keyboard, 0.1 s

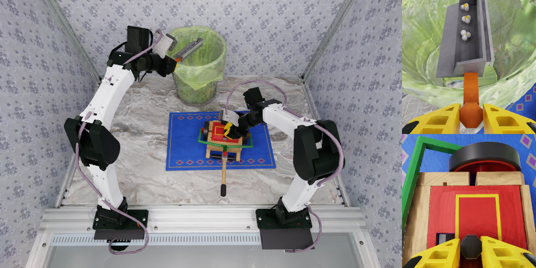R 107 758 452, -61 79 8, 13 0 99, 17. L -118 547 636, 50 57 65, 77 5 -63, 17. Camera 853, -1 87 50, 100 1 0

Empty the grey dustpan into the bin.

R> x17 L> x17
